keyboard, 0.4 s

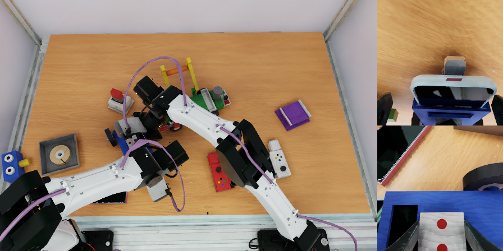R -171 808 295, -63 69 -35, -48 0 88, 36. L -119 813 221, -18 91 37, -88 2 -47, 92. Camera 863, 1 92 40, 100 -1 0

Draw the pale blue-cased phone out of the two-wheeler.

R> x15 L> d1 f3 w2
